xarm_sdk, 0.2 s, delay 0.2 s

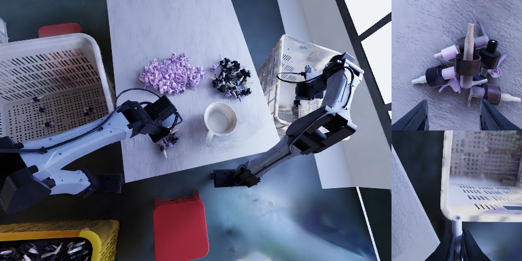R 356 -603 565, 14 -21 -97, -16 -97 18, 8. L 206 33 520, 13 -19 -97, -86 -51 -2, 46. Camera 29 -15 1157, 26 -15 -95, -4 -99 14
right.set_servo_cartesian([356.4, -603.3, 564.6, 169.2, -9.7, -7.6])
right.set_gripper_position(69)
left.set_servo_cartesian([206.2, 33.0, 520.4, -179.0, -13.3, -59.5])
left.set_gripper_position(394)

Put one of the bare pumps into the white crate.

right.set_servo_cartesian([376.1, -710.5, 468.4, 170.2, -14.1, -22.6])
right.set_gripper_position(13)
left.set_servo_cartesian([201.0, 17.6, 511.8, -180.2, -13.2, -62.5])
left.set_gripper_position(391)
